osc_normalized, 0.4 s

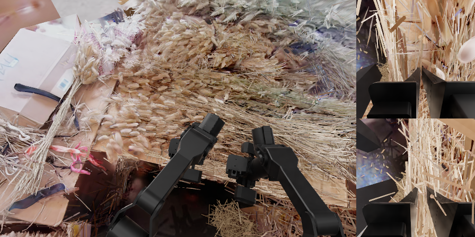R 305 -214 34, 7 23 -97, 93 -35 -2, 10. L 391 -81 43, 21 -7 -98, 93 -30 22, 1. Camera 152 2 817, 44 -4 -90, -10 -100 0

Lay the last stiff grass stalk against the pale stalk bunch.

[0.000, 0.000, 0.000, 0.000, 0.000, 0.000, 0.89, -0.041, -0.106, -0.056, -0.005, 0.004, -0.004, 1.00]
